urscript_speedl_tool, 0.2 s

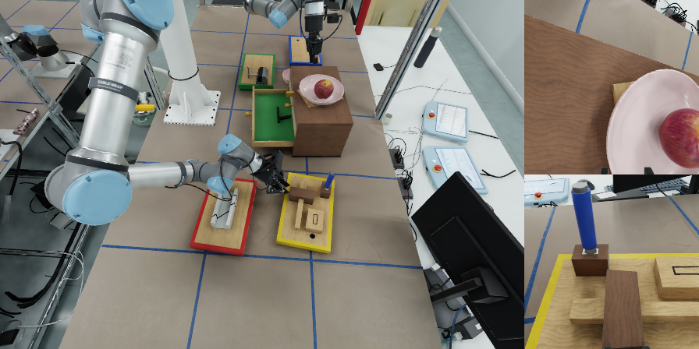R 105 899 563, 68 73 -10, -18 3 -98, 30. L 237 681 1091, 10 90 -43, 20 -44 -87, 35. Camera 1006, 1 82 57, 100 -1 0

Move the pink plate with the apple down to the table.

speedl(in_tool([0.000, 0.000, 0.000, 0.00, 0.00, 0.00]), a=5) # right
rq_move(168) # right
speedl(in_tool([0.012, -0.021, 0.041, 0.00, 0.00, 0.00]), a=5) # left
rq_move(153) # left
